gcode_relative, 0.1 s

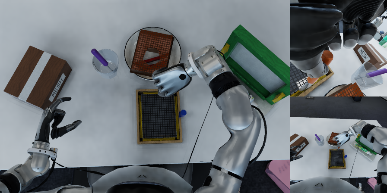R 318 -50 117, 23 19 -95, 67 -74 1, 16, tips 8 -78 134, 6 -107 134, 13 -74 87, 27 -78 83, 40 -81 75. L 224 196 125, 45 -85 -26, 89 44 11, 57, tips -9 61 136, -10 133 133, 5 79 82, 19 82 79, 34 82 75. Camera 61 -6 947, 25 1 -97, 4 -100 0

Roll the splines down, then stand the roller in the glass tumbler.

T1 G91 G1 X0.4 Y-0.1 Z7.8 A-0.3 B0.2 C-0.1 S0.0
T2 G91 G1 X0.0 Y0.0 Z0.0 A0.0 B0.0 C0.0 S59.7
